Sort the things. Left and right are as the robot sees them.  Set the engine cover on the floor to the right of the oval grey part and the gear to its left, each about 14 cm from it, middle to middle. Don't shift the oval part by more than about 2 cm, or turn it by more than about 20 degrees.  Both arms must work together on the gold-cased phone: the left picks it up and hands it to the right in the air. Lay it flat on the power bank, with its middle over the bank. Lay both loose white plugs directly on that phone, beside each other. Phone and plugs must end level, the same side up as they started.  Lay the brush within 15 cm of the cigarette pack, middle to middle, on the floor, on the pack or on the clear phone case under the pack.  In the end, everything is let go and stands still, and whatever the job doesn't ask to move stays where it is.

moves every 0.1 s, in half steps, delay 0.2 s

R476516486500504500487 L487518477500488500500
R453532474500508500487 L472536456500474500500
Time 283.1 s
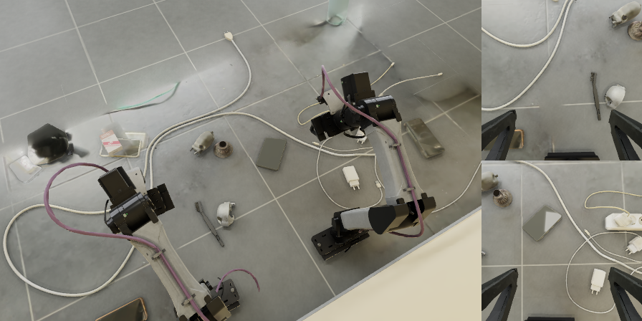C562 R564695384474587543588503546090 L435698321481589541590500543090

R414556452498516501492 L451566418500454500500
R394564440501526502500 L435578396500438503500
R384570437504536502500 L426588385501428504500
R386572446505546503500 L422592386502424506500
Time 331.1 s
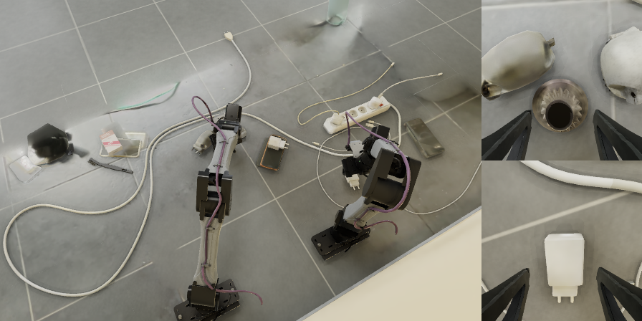C562 R607764377494599516598503518066 L482760410478590538590504543059

L501488502
L501488502
L501490502
L501494502
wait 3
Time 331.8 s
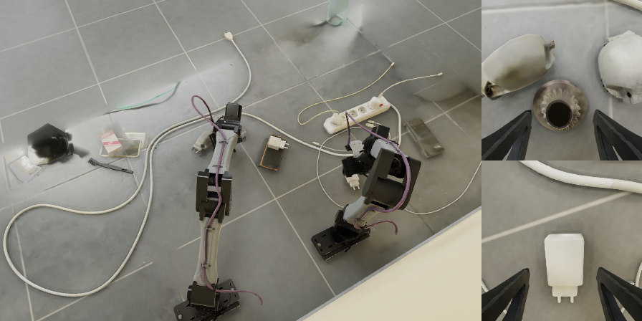C562 R607764377494599516598503518066 L482759410478589539590503543059

hold
hold
L499504498
L499504498
R503502497503498500500 L496506495
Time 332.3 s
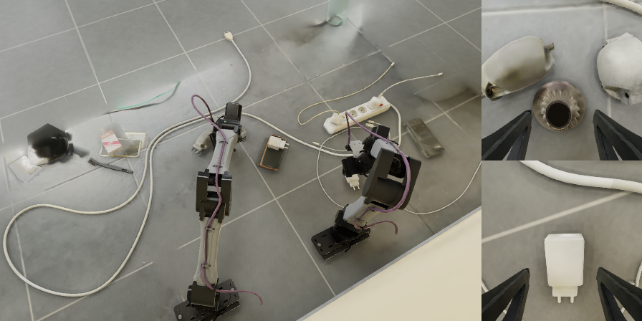C562 R607764377494599515598503518066 L482759410478589539590503543059

R506502492503496500500 L496508493
R506508492 L496512493
R502516490 L499518493
R498524491 L499522496
R495532488 L499528498
R495536488 L499530498
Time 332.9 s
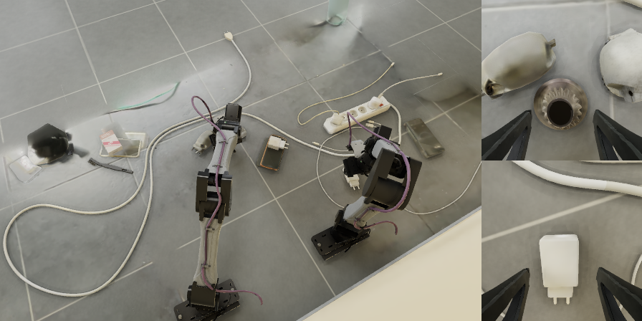C562 R608764377494598517598503518066 L482760409478590539590503543059

R497536490 L498528501
R496532493 L500528500
R498526494 L500526500
R498518494 L500522500
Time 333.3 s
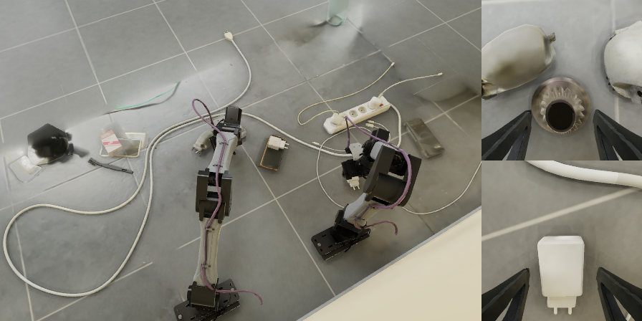C562 R608768377494598516598503519066 L482763409478590539590503543059

R498514491 L499518498
R497512490 L500518497
R494512487 L499518496
R493512485 L499518496
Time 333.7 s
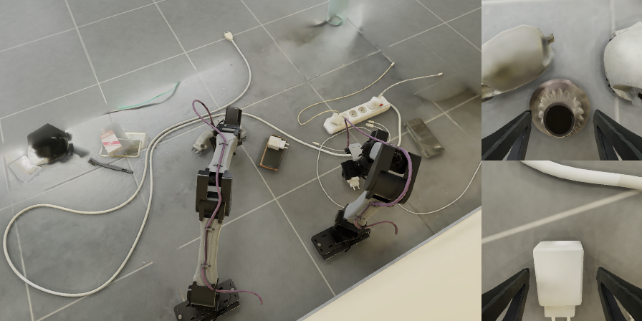C562 R608770378494598518598502519066 L482763410478589540590503543059

R493510485 L499518496
R495508488 L499516496
R498504494 L499512496
L499510498
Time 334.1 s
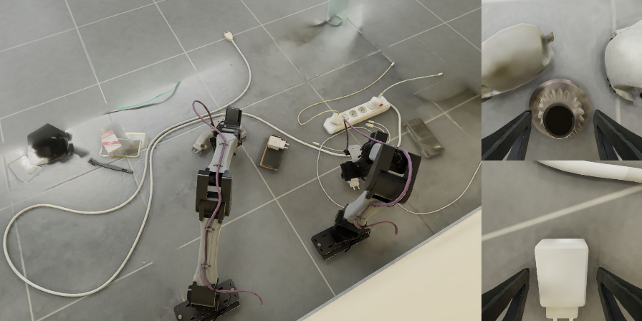C562 R608771376494598517598503519066 L482764409478589540590503543059

L499506498
hold
hold
hold
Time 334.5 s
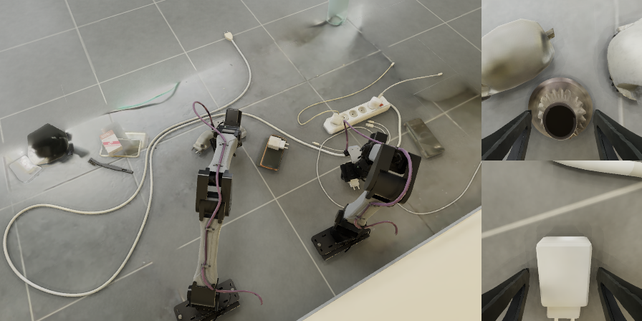C562 R608771376493598516598503520066 L482765409478589539590503543059

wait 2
R500500500500500500460 L499502498500500500460
R500500500500500500460 L500502500500500500460
R500500500500500500460 L500500500500500500460
R500500500500500500460 L500500500499500498470
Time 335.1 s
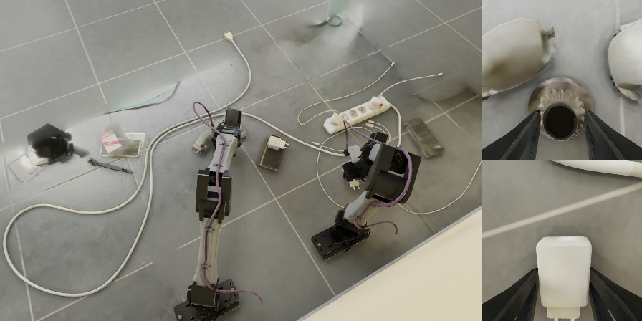C562 R608771376493598517598503520043 L481766409478589539590503543030

R500500500500500500460 L500500500499500498470
R502500499500500500460 L500500500499500498470
R500470500 L506470495
R497442500 L514442491
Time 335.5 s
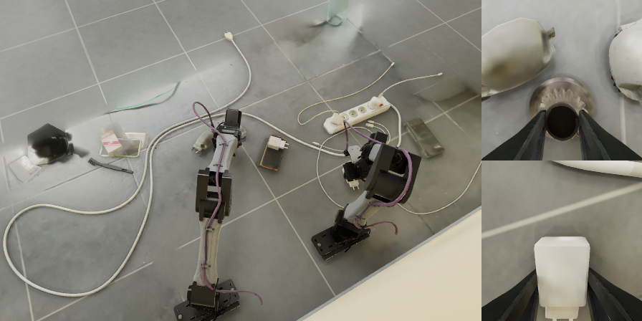C562 R608771376493598517598503520043 L481766409478589539590503543031

R450424512499482498490 L510390487
R406414530503464497490 L505338493
R360436537502446499490 L456328497511498501490
R342460528497444500490 L411346490513498500490
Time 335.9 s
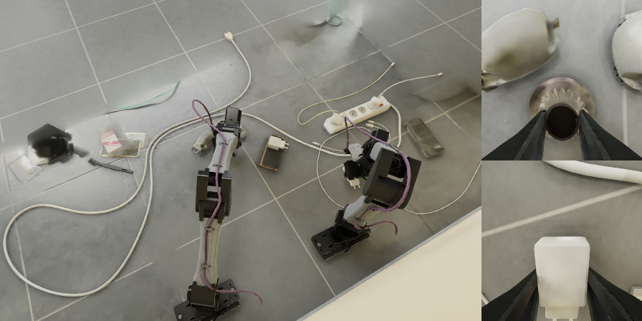C562 R602763378492598517596503529043 L482759406479592534591505542031

R344474527496446498490 L361408469
R345476534497448497490 L329446465
R345478542499448498490 L323462470505500503490
R347476543500448497490 L335460485511506504490
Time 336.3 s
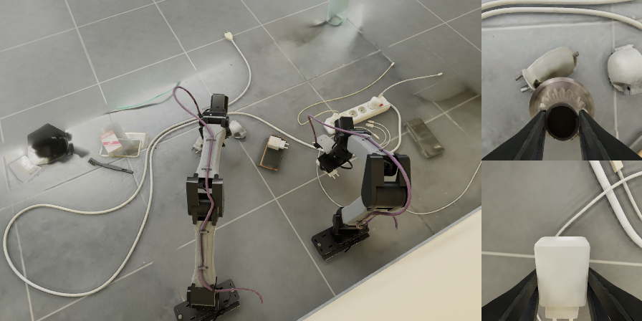C562 R579759382486598512581504558043 L468745404480591535590503544031

R347476543503448497490 L359468499518510503490
R344476540503446497490 L371476507522512505490
R349490536502446496490 L420522516522514505490
R355502534500444497490 L458562524521514506490
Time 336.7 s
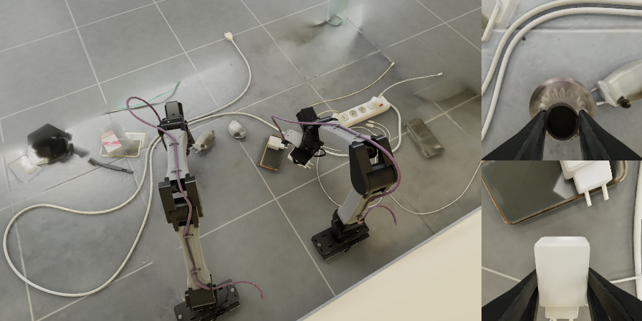C562 R549757390483598507556504583043 L435750395479593529587504548031

R404528522500462497490 L491562533521512506490
R449546508500476497490 L506544545522510505490
R486538499500490497490 L502506556526506507490
R493526501 L499496555524504507490
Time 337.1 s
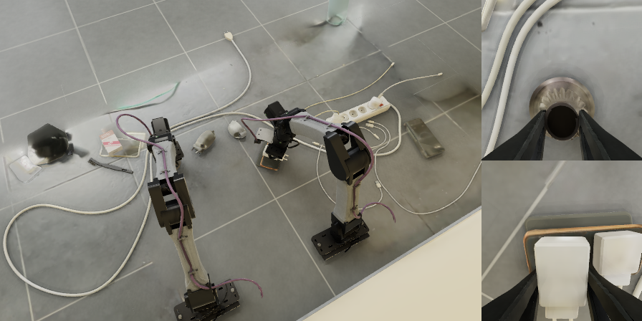C562 R531761394483598503535504594043 L430765391481594529589504545031

R494514505 L501498543519504505490
R494510505 L505504532513504503490
R495508504 L506504526510504502490
R496508501 L506502523508504504490
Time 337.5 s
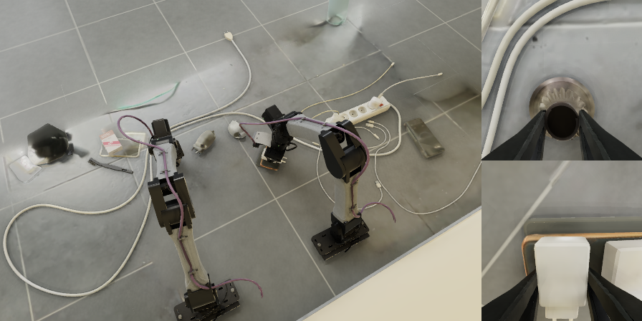C562 R531764395483598503534504594043 L429764395479591535589503545031

R497506500 L505498525510502502490
R497506500 L506498523510502502490
R499506498 L506498523510502502490
R499506498 L506498523508502504490
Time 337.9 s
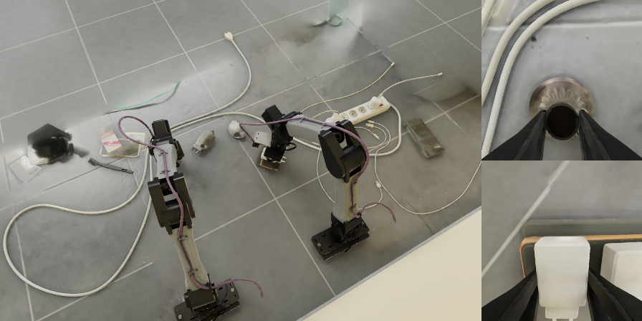C562 R531764395482598503534503594043 L428765395479591535589503545031

R500506500 L506496521507502502490
L506496516506502501490
L502496512
L497496505
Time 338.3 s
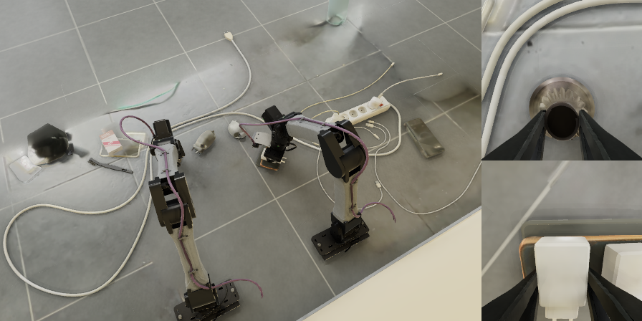C562 R531765395483598503534503594043 L429765397479590538590503544031

L495496504
L497496503
L496496501
L496496501
